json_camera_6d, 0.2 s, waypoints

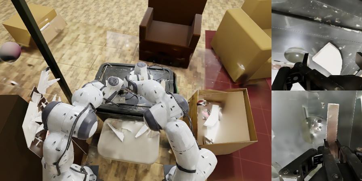R 11 13 1333, -8 56 82, -16 81 -57, 16. L -179 38 1276, -13 28 95, -98 8 -16, 88. Camera 1177, -1 -56 -83
{"right": {"position": [0.011, 0.013, 1.333], "rotation": [0.984, 0.176, -0.026, -0.160, 0.807, -0.568], "gripper": 0.016}, "left": {"position": [-0.179, 0.038, 1.276], "rotation": [0.122, 0.956, -0.269, -0.984, 0.081, -0.157], "gripper": 0.088}}

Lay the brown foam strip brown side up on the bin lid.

{"right": {"position": [0.011, 0.002, 1.352], "rotation": [0.986, 0.161, -0.040, -0.156, 0.810, -0.565], "gripper": 0.000}, "left": {"position": [-0.189, 0.019, 1.301], "rotation": [0.221, 0.942, -0.251, -0.963, 0.171, -0.206], "gripper": 0.088}}
